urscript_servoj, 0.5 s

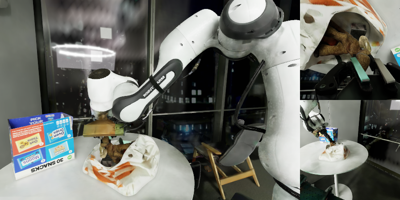R joints -19 18 44 -117 -57 135 92, 627 190 151, 43 -25 -87, 51 86 0, 33. Camera 7 468 429, 75 -65 -13, -66 -75 2
servoj([-0.3323, 0.3182, 0.7705, -2.0359, -1.0029, 2.3648, 1.6133])
rq_move(160)

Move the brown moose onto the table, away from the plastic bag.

servoj([-0.3137, 0.2818, 0.8005, -1.8372, -0.8145, 2.2014, 1.3947])
rq_move(255)
